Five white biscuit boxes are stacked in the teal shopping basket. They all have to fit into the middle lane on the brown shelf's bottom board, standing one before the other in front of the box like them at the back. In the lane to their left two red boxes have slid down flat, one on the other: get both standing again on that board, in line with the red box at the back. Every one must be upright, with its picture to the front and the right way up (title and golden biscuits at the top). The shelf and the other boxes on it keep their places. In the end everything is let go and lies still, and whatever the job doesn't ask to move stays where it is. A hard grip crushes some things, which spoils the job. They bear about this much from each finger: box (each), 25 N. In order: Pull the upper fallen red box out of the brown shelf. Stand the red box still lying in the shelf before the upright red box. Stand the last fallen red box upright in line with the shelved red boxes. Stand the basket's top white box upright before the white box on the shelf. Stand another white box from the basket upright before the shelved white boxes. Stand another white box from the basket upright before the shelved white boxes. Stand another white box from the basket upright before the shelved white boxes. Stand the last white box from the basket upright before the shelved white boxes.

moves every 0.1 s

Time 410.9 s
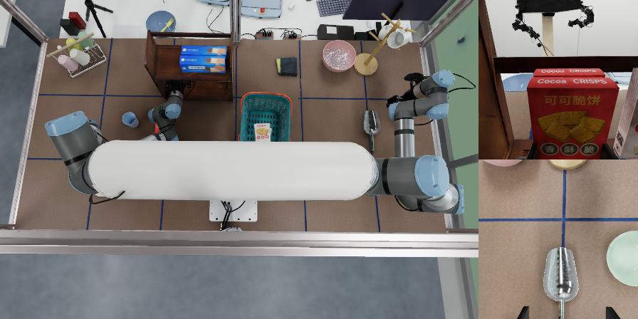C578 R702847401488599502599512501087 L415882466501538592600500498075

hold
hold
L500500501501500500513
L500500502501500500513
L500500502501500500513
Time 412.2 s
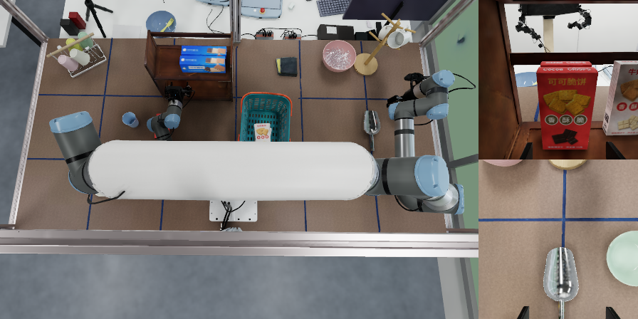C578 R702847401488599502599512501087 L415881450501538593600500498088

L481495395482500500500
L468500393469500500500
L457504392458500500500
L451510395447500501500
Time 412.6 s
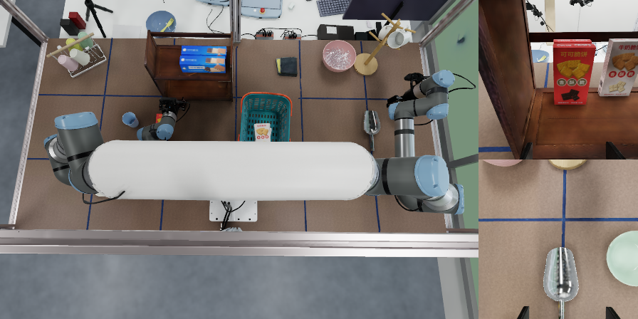C578 R702847401488599502599512501087 L409881425502557582600500498088

L448514397439499501500
L451519407434499501500
L456524416431499501500
L464528429429499500500
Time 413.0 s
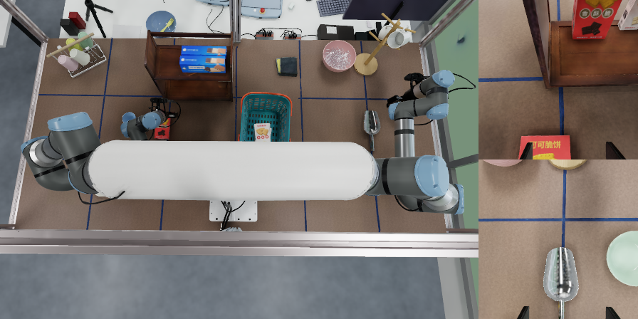C578 R702847401488599502599512501087 L396887403500591542600501497088

L472530440428499500500
L480528452433498499500
L485525461438498499500
L490518471451498499500
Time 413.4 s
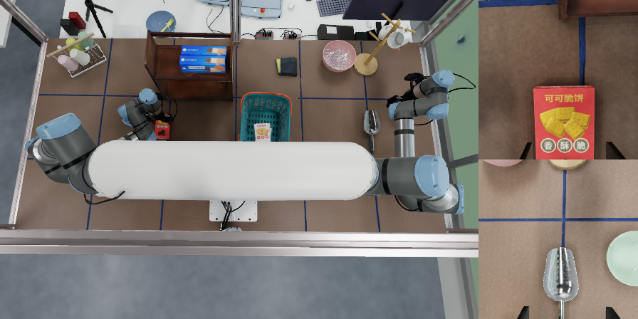C578 R702847401488599502599512501087 L390895391498599486600502497088

L494514479461498499500
L497508487474498499500
L499504492484498499500
L500501495492499499500
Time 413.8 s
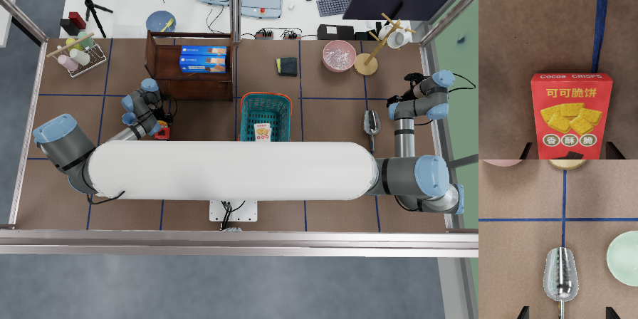C578 R702847401488599502599512501087 L388898387499592462600501498088

L500500497496499499500
L500499498
hold
hold
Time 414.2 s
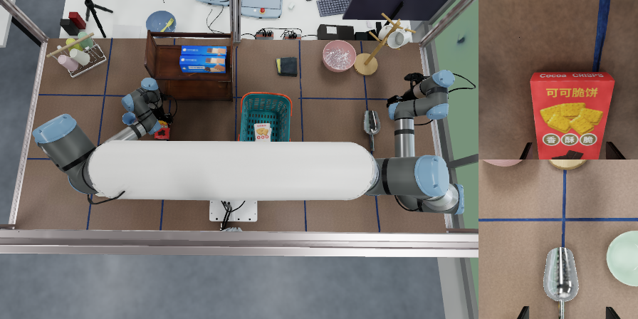C578 R702847401488599502599512501087 L389898387499591460600500498088

hold
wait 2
L500506499
L501512499
L501515499
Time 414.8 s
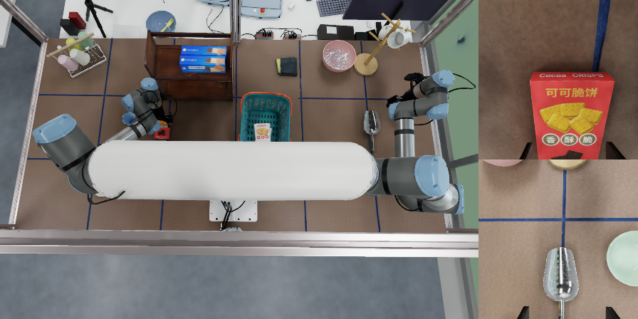C578 R702847401488599502599512501087 L389899387500591459600500498088

L500516499
L501511500500501501487
L501506500500501501487
L501503500500501501487
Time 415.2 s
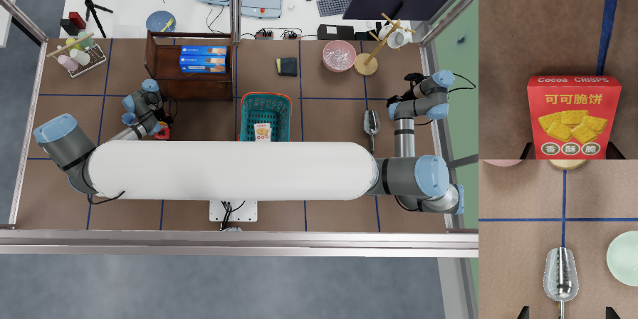C578 R702847401488599502599512501087 L389901386499591459600500498084

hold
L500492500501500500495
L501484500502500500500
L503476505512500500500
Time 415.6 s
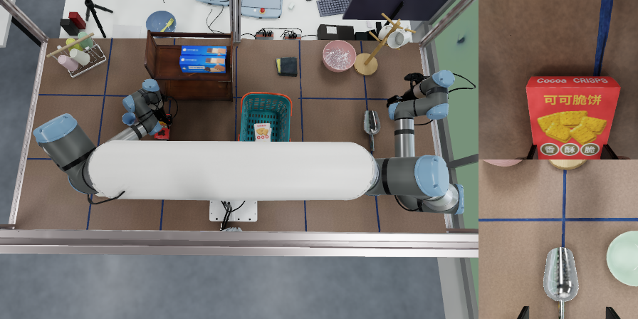C578 R702847401488599502599512501087 L389900386499592460600500498075

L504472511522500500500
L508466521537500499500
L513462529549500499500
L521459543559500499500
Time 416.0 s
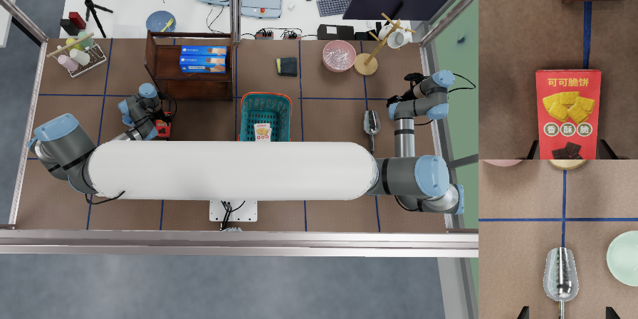C578 R702847401488599502599512501087 L390893391498599486600502497075

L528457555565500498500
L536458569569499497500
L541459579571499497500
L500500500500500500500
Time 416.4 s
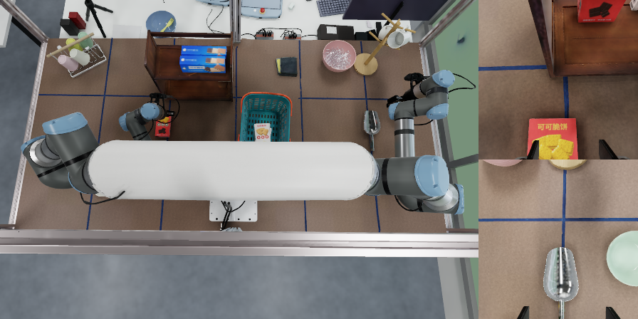C578 R702847401488599502599512501087 L396886404499594534600502498075

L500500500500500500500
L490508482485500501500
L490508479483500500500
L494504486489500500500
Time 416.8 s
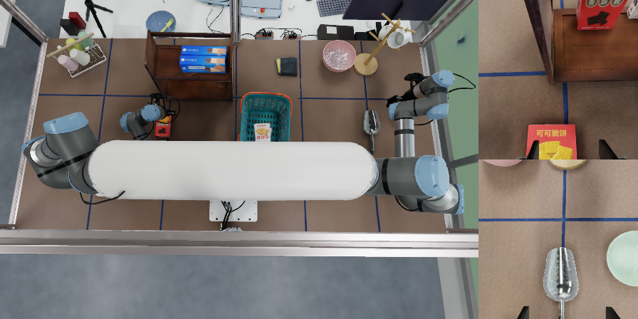C578 R702847401488599502599512501087 L396885405498593537600503498075

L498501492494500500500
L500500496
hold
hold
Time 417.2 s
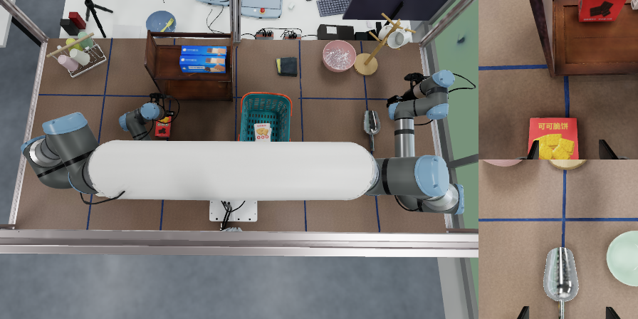C578 R702847401488599502599512501087 L395886404498594533600503498075

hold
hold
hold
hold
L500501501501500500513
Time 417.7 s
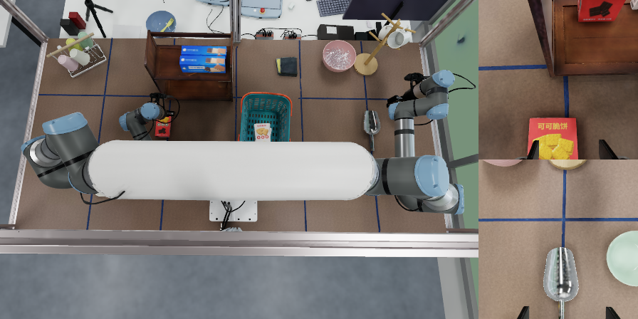C578 R702847401488599502599512501087 L396885404498594533600503498075

L500502501501500500513
L498502494493500499513
L494502486485500499513
L488505465478499499505
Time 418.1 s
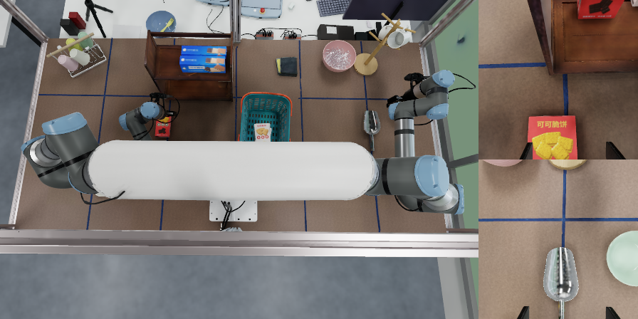C578 R702847401488599502599512501087 L395886403499596529600502497088

L482507446474499500500
L480514442463499500500
L479518444453499499500
L483519459447498499500
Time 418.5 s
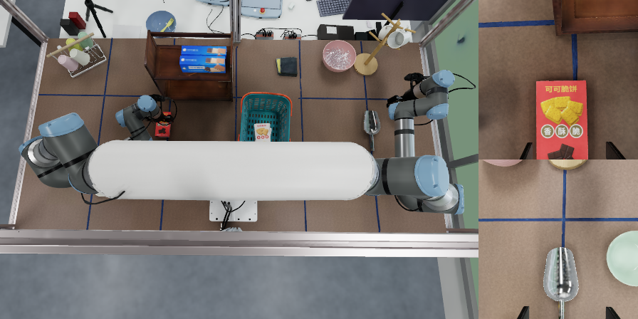C578 R702847401488599502599512501087 L391889390498600501600502497088

L487518473445498499500
L493518485454497498500
L497519492464497498500
L500514497477498498500
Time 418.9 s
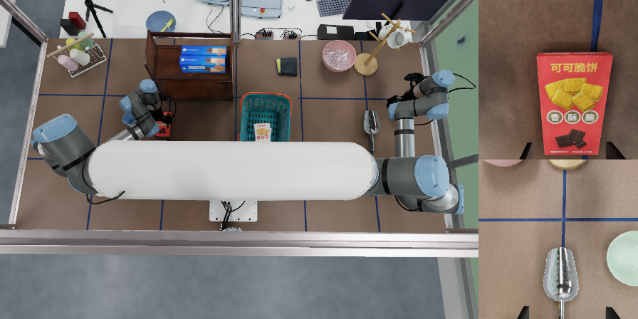C578 R702847401488599502599512501087 L388895385498592462600501497088

L500510499486498499500
L500505500493499499500
L499502500496499500500
hold
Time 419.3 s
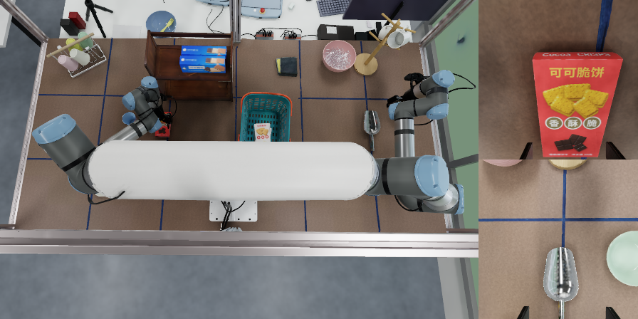C578 R702847401488599502599512501087 L388896385499589454600500498088

hold
hold
hold
hold
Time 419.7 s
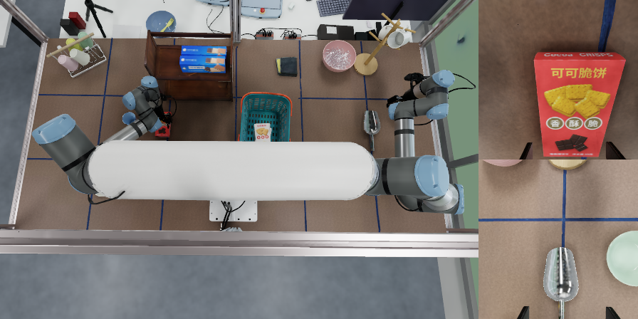C578 R702847401488599502599512501087 L388896385499588453600500499088

hold
hold
L503501510506500499500
L505501520511501499500
L505502519511501500500
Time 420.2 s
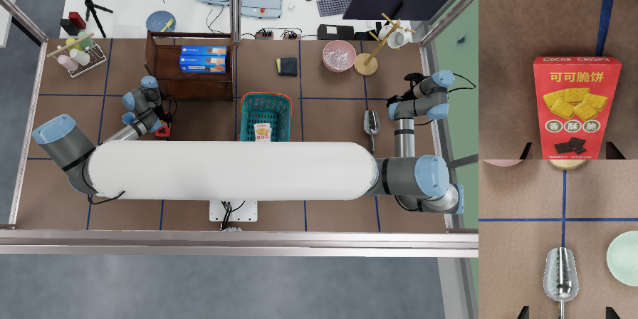C578 R702847401488599502599512501087 L388896386499589455600500499088

L504503515509501500500
L502511509505500500500
L501519504
L500520501
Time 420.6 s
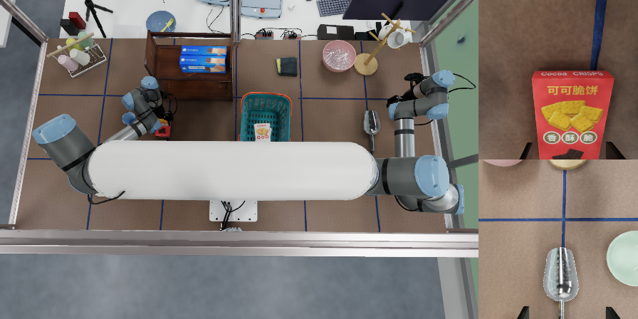C578 R702847401488599502599512501087 L389898390499592462600500498088

L501518500
L501512499500500500487
L501506499500500500487
L501503499500501500487
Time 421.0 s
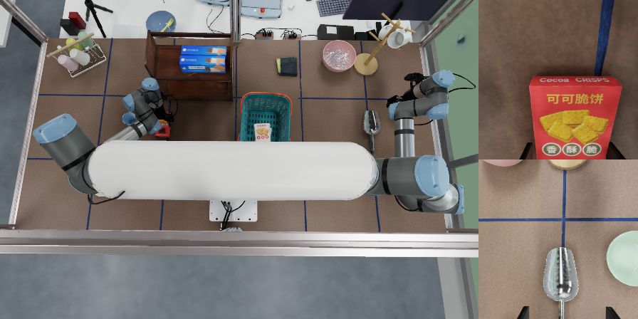C578 R702847401488599502599512501087 L389902390500592462600500499083

hold
L501492500502501500495
L501483500504500500500
L503478500515500500500
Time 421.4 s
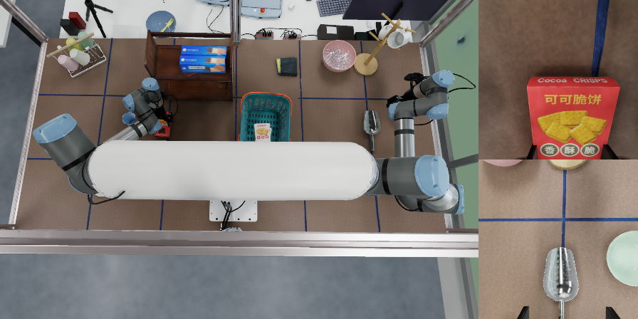C578 R702847401488599502599512501087 L389900390499593463600500498075

L503475501525500500500
L506471504541500500500
L510467506554500499500
L517462522564499498500
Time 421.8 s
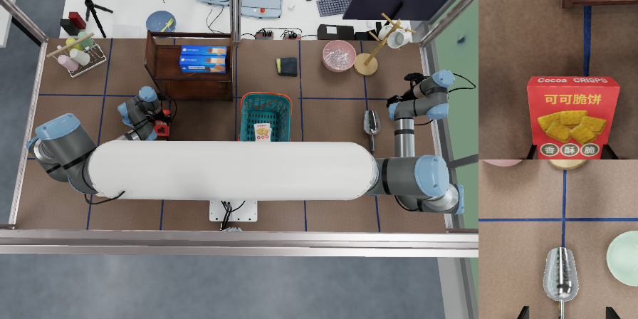C578 R702847401488599502599512501087 L389895391498600492600502497075

L524456536570499497500
L534453561570499496500
L541453579567499496500
L546458594563499497500
